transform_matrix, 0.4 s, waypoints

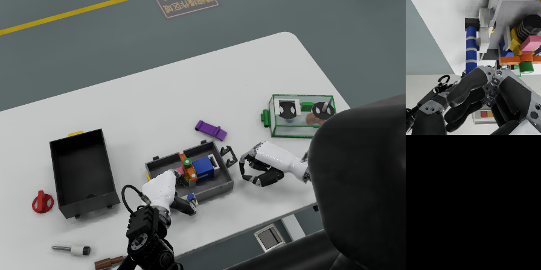R 388 -110 55, 0 96 -26, 87 13 47, 0, tips -66 122 182, -75 151 201, -73 119 151, -92 124 140, -112 129 130. L 364 38 126, 2 -82 -57, 100 1 2, 34, tips 49 111 185, 52 181 195, 53 126 143, 74 131 135, 94 134 126. Camera -26 173 968, 51 -22 -83, -39 -92 0
right matrix: -0.485 0.875 -0.001 0.388 0.230 0.128 0.965 -0.110 0.844 0.467 -0.264 0.055; gripper: 0.000; thumb: -0.066 0.122 0.182; index: -0.075 0.151 0.201; middle: -0.073 0.119 0.151; ring: -0.092 0.124 0.140; little: -0.112 0.129 0.130
left matrix: 0.013 1.000 0.024 0.364 0.568 0.012 -0.823 0.038 -0.823 0.025 -0.568 0.126; gripper: 0.034; thumb: 0.049 0.111 0.185; index: 0.052 0.181 0.195; middle: 0.053 0.126 0.143; ring: 0.074 0.131 0.135; little: 0.094 0.134 0.126

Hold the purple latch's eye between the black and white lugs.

right matrix: -0.484 0.875 0.006 0.390 0.236 0.124 0.964 -0.113 0.843 0.468 -0.266 0.055; index: -0.075 0.150 0.201
left matrix: 0.010 1.000 0.025 0.363 0.564 0.015 -0.826 0.038 -0.826 0.022 -0.564 0.137; gripper: 0.040
